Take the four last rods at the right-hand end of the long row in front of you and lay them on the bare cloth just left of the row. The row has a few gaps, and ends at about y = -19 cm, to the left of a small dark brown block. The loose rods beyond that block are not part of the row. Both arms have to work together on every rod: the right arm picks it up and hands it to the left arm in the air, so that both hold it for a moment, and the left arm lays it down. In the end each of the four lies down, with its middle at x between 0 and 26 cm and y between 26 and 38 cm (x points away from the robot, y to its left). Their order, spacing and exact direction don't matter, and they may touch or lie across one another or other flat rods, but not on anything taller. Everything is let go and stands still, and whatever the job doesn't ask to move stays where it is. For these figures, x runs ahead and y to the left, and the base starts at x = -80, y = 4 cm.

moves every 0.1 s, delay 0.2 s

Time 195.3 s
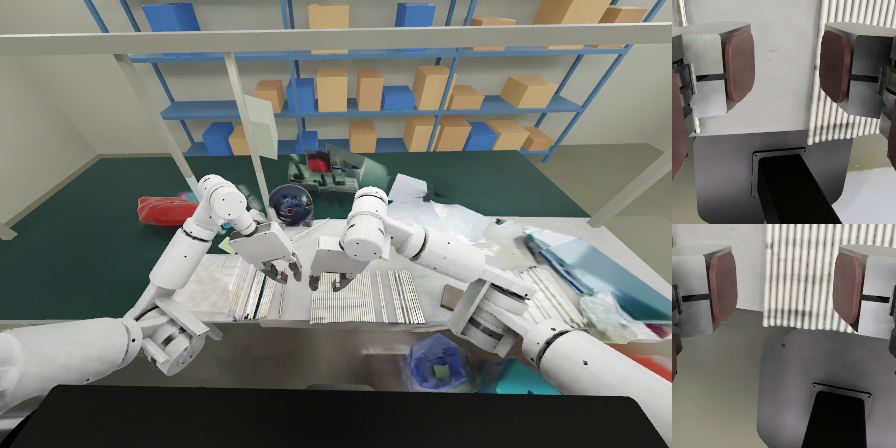C547 R494683349475596511597525503062e590610307 L461693362527596501596473502044e401630299 E500547

hold
hold
L500500500500500500507
hold
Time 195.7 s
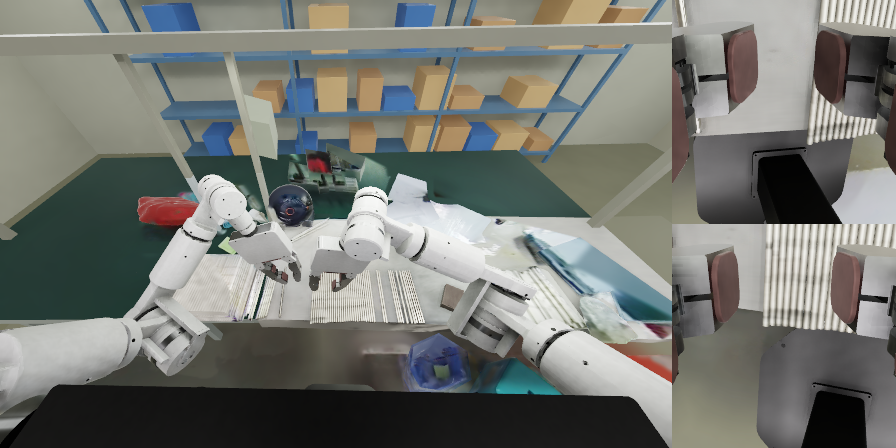C547 R494683349475596511597525503062e590610307 L461693362527596501596473502046e401630299 E500547

hold
L500500500500500500505
hold
hold
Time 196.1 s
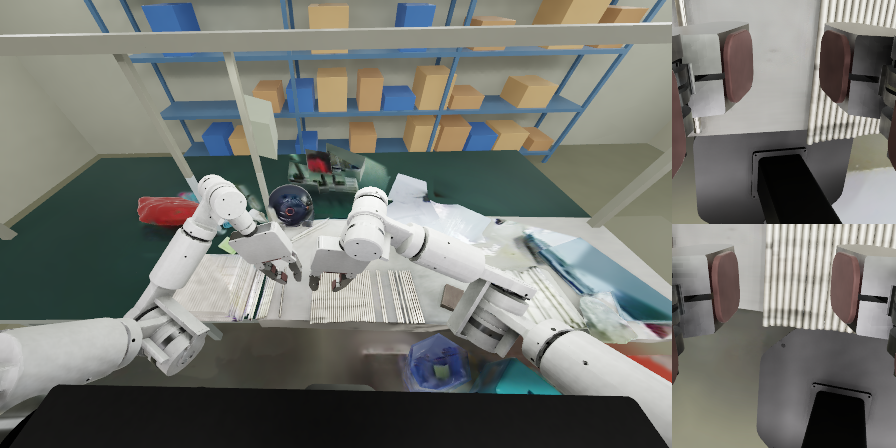C547 R494683349475596511597525503062e590610307 L461693362527596501596473502048e401630299 E500547

hold
L500500500500500500507
hold
hold
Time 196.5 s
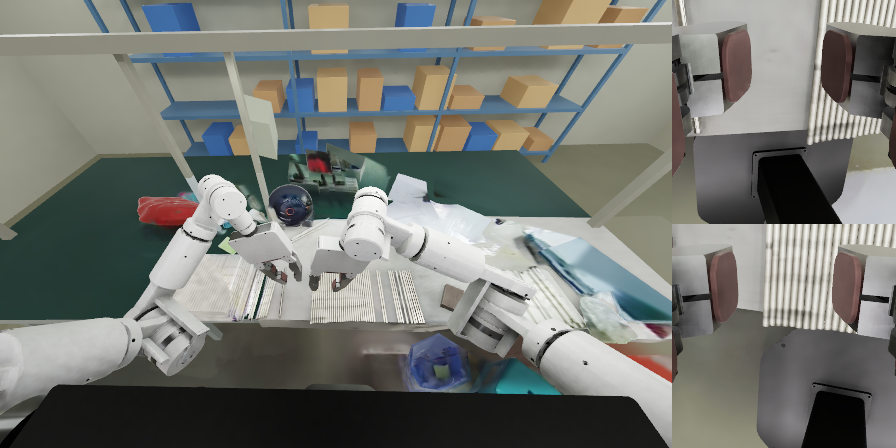C547 R494683349475596511597525503063e590610307 L461693362527596501596473502047e401630299 E500547

L500500500500500500507
hold
hold
L500499500500500500507
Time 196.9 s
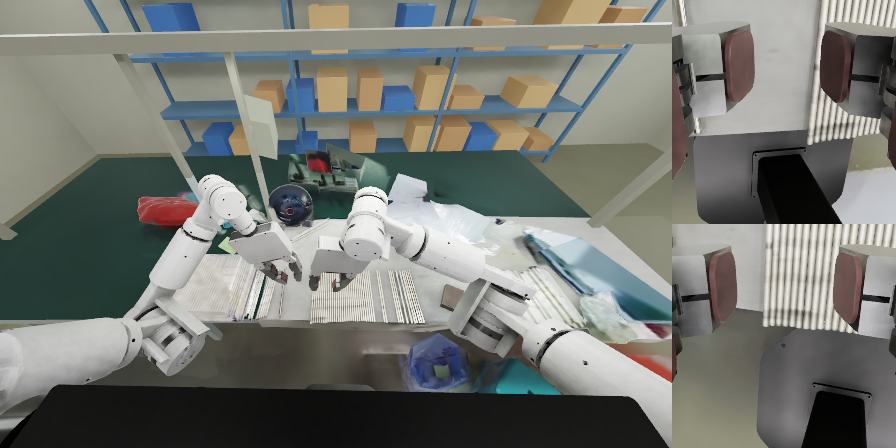C547 R494683349475596511597525503063e590610307 L461693362527596501596473502044e401630299 E500547

hold
hold
L500500500500500500507
hold
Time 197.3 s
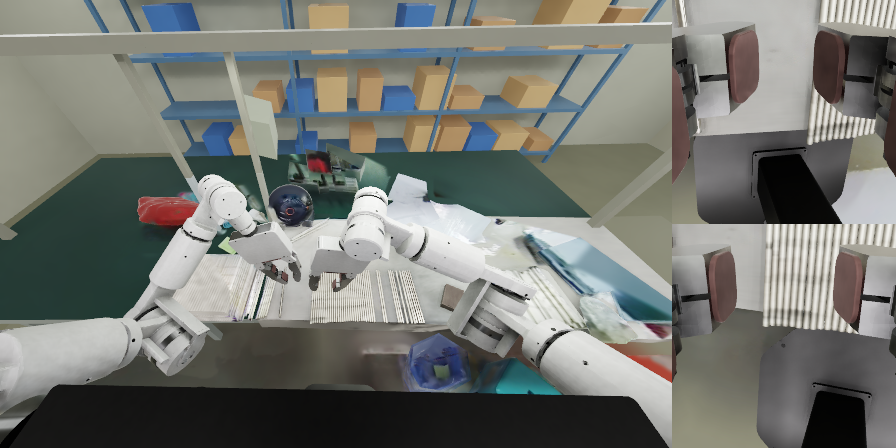C547 R494683349475596511597525503063e590610307 L461693362527596501596473502044e401630299 E500547

hold
R508505509501500500500e507503499 L500500500500500500506
R532517532504501500500e525513496
R568532558508503499500e548525489
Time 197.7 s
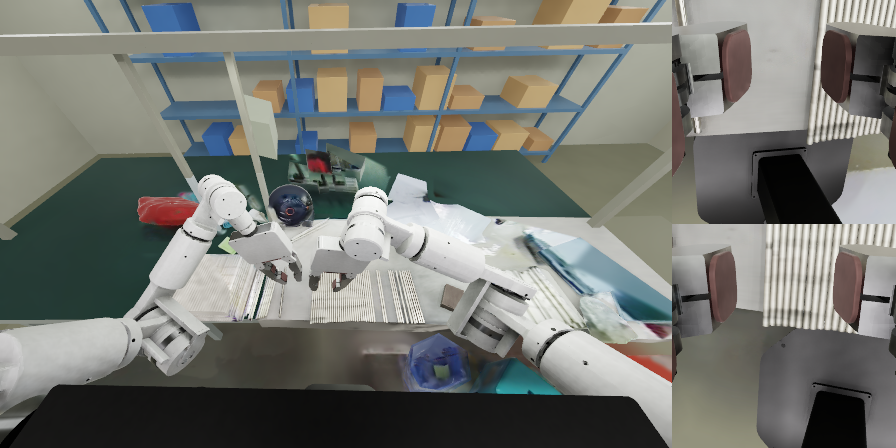C547 R494683350475596511597525503062e592611307 L461693362527596501596473502049e401630299 E500547

R605544572510505496500e566531480 L500500500500500500505
R635549572512505492500e576531471
R652546562513503488500e579526464
R593527530507502492500e546513477
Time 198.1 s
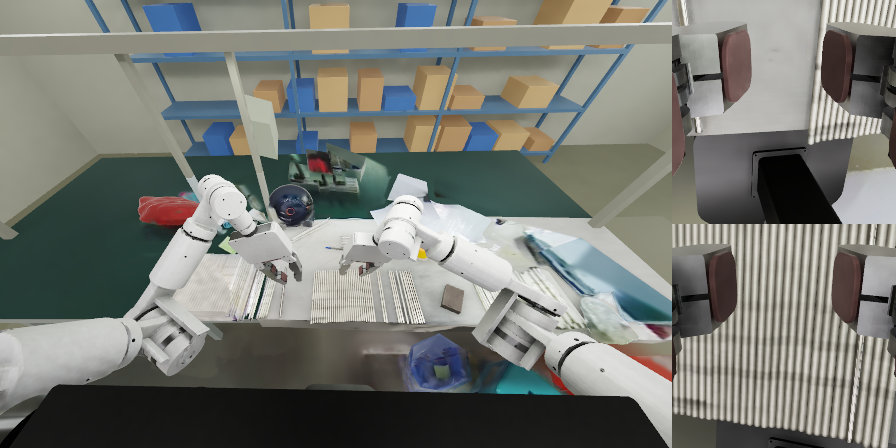C547 R526697374479595525598521503062e611620301 L461693362527596501596473502047e401630299 E500547

R586520519506501492500e540509476 L500499500500500500506
R599517522508499489500e544508472
R585514513505501490500e535504478
R534505503501500496500e514501491 L500500500500500500507
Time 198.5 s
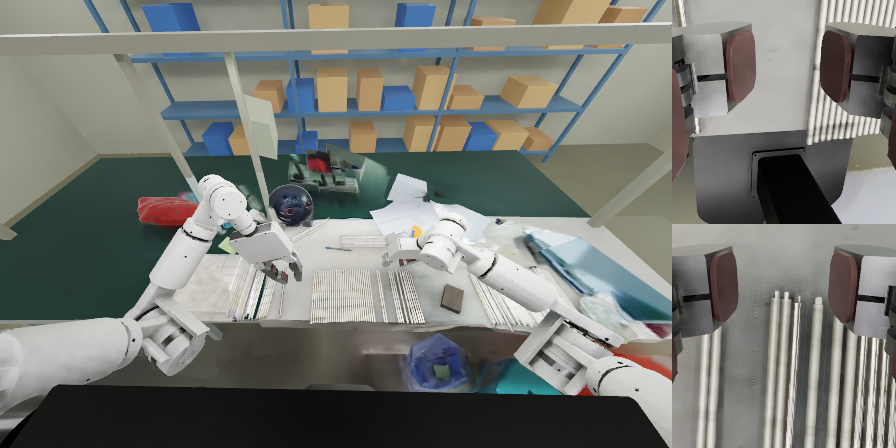C547 R571708390493592538600506504062e632626290 L461693362527596501596473502044e401630299 E500547

R506501500
hold
L500500500500500500505
hold
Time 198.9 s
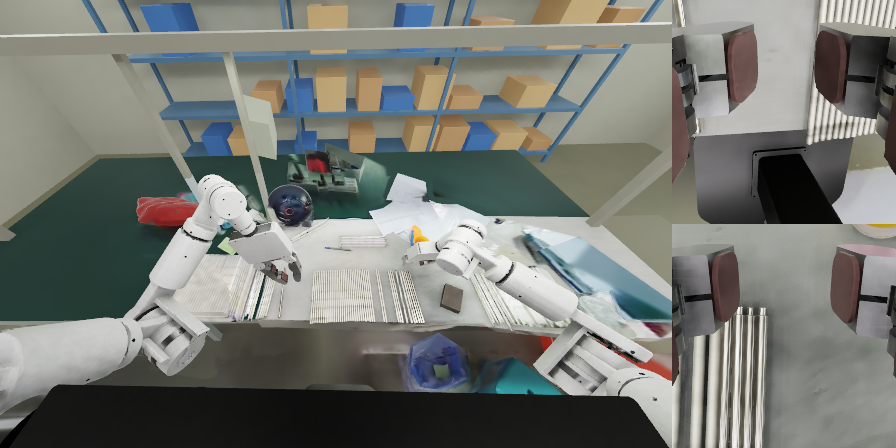C547 R587711391499592540600500503063e640627285 L461693362527596501596473502045e401630299 E500547

hold
L500499500500500500505
hold
hold
